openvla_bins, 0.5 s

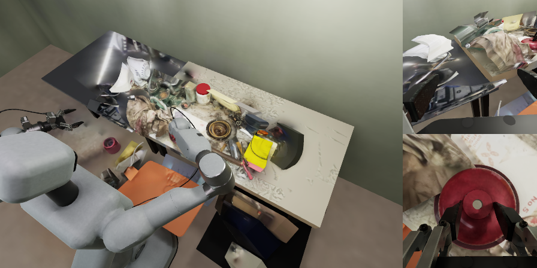R -127 -25 1224, -6 4 100, 99 -13 7, 47. L -676 -103 1115, 75 -39 54, 62 69 -36, 100. Camera 1099, 0 -51 -86

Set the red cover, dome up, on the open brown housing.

128 128 128 128 128 128 0 128 128 128 128 128 128 255
